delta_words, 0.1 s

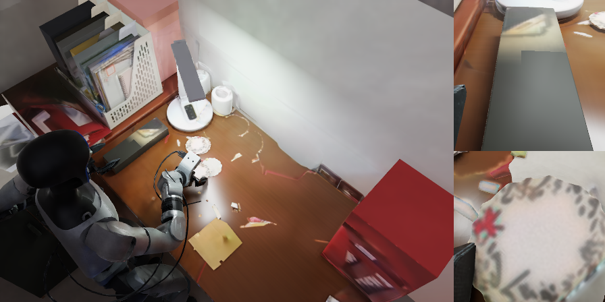R -106 1143 651, 45 69 57, 78 1 -62, 68. L -396 1072 689, 72 14 68, 69 -1 -73, 81. Camera 1154, 0 84 55, 100 0 0

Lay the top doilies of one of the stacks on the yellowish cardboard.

R left 4 down 10 near 5 tipnear 1 ccw 1 tipleft 1 close 41 L right 0 open 1
